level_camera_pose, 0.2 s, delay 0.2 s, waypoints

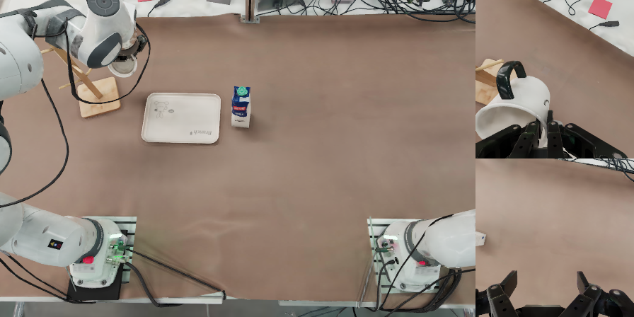R 469 556 619, -5 100 1, 98 5 19, 85. L -377 809 659, -20 92 33, 80 -4 60, 7. Camera 1037, -1 94 33, 100 2 0
R617639405495600501598505519085 L406702415480592533580496560007

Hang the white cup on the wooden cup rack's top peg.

L398691424469578554566478571000
